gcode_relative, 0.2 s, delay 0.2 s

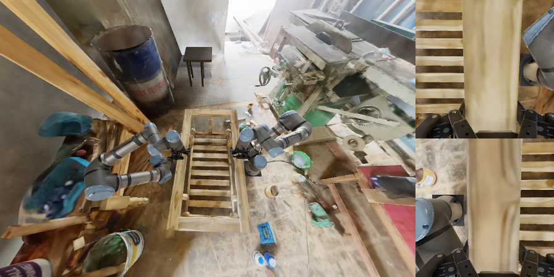R 18 -242 497, -5 -3 -100, -1 100 -3, 70. L 11 203 494, 1 0 -100, 0 100 0, 73. Camera -329 -19 1390, 49 2 -87, 3 -100 -1

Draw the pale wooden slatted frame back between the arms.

T1 G91 G1 X0.4 Y-0.1 Z-2.0 A0.0 B0.0 C0.0 S53.6
T2 G91 G1 X-0.3 Y0.7 Z-1.8 A0.0 B0.0 C0.0 S56.9
